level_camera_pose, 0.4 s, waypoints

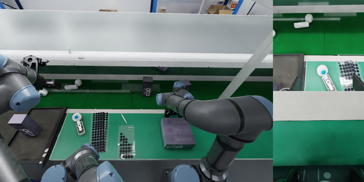R 310 911 505, 1 93 -38, 100 0 1, 88. L -433 507 463, -3 87 49, 100 2 4, 87. Camera 932, 2 75 67, 100 -2 0
R578728376501593462600500501088 L392627366497587549600502504087

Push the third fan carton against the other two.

R578725377500593462600500501088
